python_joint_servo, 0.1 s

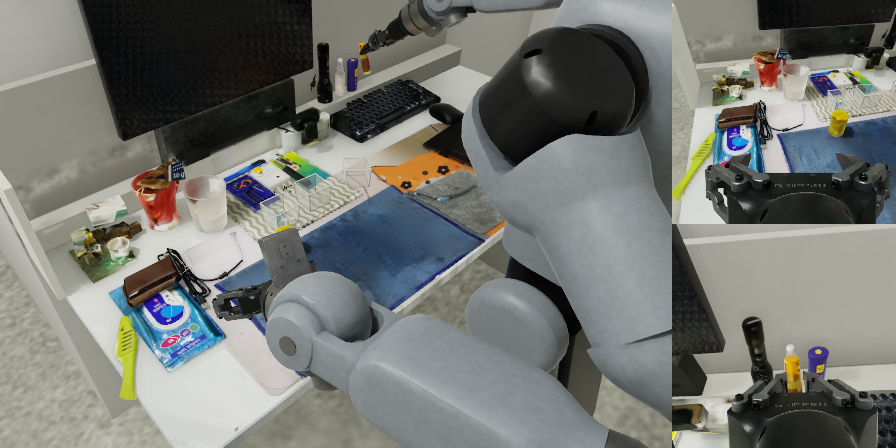R joints 5 38 -55 74 97 -24 23, 753 -364 209, 78 1 -63, -2 -100 -3, 19. L joints 128 -72 -74 -136 -29 31 32, 300 333 188, 78 -24 -57, -27 -96 3, 102. Camera -167 614 750, 55 -53 -65, -69 -73 0
right.servo_j([0.092, 0.670, -0.961, 1.294, 1.697, -0.418, 0.403])
right.gripper.move(0.019)
left.servo_j([2.239, -1.255, -1.286, -2.373, -0.501, 0.536, 0.552])
left.gripper.move(0.102)

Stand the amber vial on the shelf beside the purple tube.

right.servo_j([0.092, 0.623, -0.919, 1.228, 1.733, -0.452, 0.392])
right.gripper.move(0.000)
